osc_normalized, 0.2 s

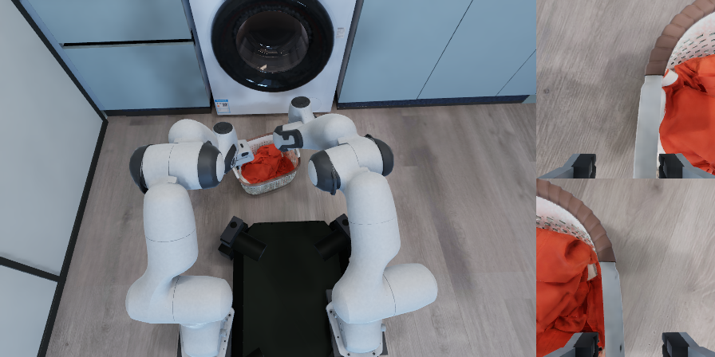R 681 -107 159, 2 -2 -100, 34 -94 2, 42. L 573 182 149, -2 1 -100, 35 -94 -2, 43. Camera -114 19 1321, 48 1 -88, -3 -100 -2

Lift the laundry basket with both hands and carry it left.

[0.002, 0.000, -0.003, 0.000, 0.000, 0.000, -0.09, 0.001, -0.003, 0.003, 0.000, 0.000, 0.000, -0.08]
